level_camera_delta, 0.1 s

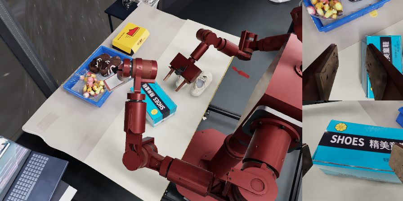R 97 887 646, -64 55 -54, -66 -3 75, 74. L -134 761 566, -20 87 46, 83 -10 55, 26. Camera 1062, 0 85 53, 100 1 0

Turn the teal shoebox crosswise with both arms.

R537495499505486495500 L500500500500500500501
